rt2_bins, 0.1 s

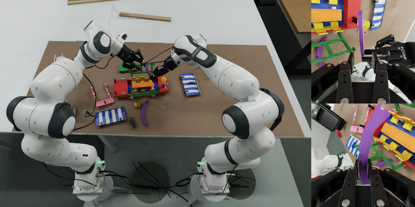R 446 -4 226, -25 72 -65, 49 -48 -73, 19. L 486 63 274, -11 -67 -73, 22 -73 64, 36. Camera -189 -7 1126, 46 -1 -89, 0 -100 2

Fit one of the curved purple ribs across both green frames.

0 128 128 128 128 128 128 254 128 128 128 128 128 128 151
